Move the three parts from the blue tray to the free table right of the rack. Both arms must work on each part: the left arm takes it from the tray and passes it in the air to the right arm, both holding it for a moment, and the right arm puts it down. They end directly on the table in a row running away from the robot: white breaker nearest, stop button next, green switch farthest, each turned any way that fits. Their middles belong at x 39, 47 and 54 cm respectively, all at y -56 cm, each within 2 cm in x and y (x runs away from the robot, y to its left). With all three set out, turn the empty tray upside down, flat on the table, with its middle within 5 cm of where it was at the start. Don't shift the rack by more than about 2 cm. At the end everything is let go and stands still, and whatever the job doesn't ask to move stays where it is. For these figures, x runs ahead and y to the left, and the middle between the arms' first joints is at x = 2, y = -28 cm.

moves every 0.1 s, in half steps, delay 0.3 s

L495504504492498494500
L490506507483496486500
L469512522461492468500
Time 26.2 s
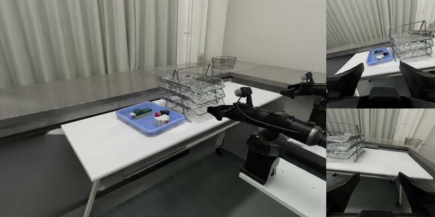C523 R673576506440523577577489563100 L554568421441513579580518557100

L452506535445488456500
L424506562436484444495
L403514581429482437495
L385528598436482440500
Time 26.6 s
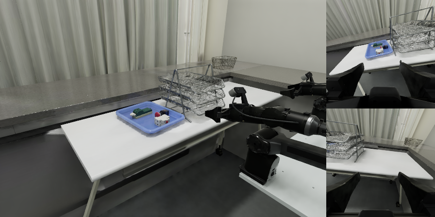C523 R673576506440523577577489563100 L551573422442539571581516556100

L380536608444484444500
L381542612457486452500
L383542614465488458500
L393538617475492466500
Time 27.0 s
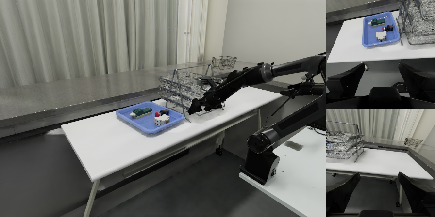C523 R673576506440523577577489563100 L533579437458581541580511560096

L400532621481496470500
L419520616489500478500
L438506608493504483500
L466486575499504490500
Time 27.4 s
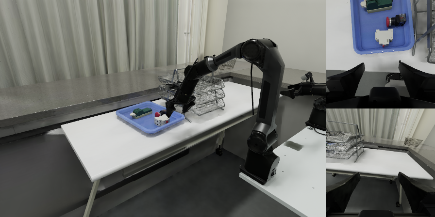C523 R673576506440523577577489563100 L512592458476595522578505562096

L485466548500504494500
L505448524
L512436513
L516432506506504500500
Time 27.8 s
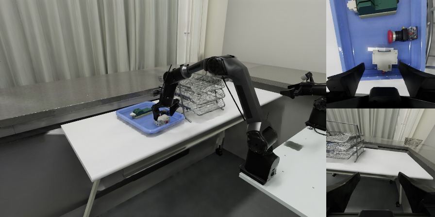C523 R673576506440523577577489563100 L502603472484597517578502562096

L516430506506504500500
L516430504506502500500
L515430502505502503500
L513436502505502503500
